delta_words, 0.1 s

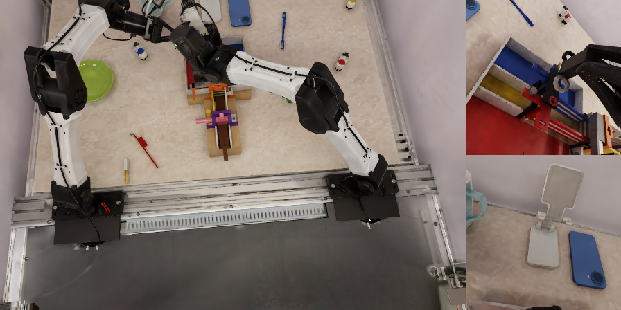R -90 746 597, -7 36 93, 95 -26 17, 13. L -171 779 591, 91 42 -1, 32 -69 -65, 31. Camera 912, 0 96 28, 100 0 0

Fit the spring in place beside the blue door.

R right 4 down 22 away 1 tipaway 1 cw 2 tipright 1 close 13 L down 1 tipaway 0 open 1
